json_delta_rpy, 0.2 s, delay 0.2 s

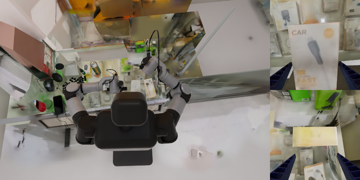R 507 -181 163, 52 -4 -85, 3 -100 7, 90. L 345 93 26, 22 0 -97, 2 -100 0, 103. Camera -35 -41 1206, 30 -1 -95, -3 -100 1

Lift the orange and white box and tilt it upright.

{"right": {"position": {"x": -0.4, "y": 0.0, "z": -1.8}, "grip": 0.88}, "left": {"position": {"x": 0.6, "y": -0.9, "z": 1.9}, "rotation": {"roll": -0.1, "pitch": -0.2, "yaw": -0.1}, "grip": 0.58}}
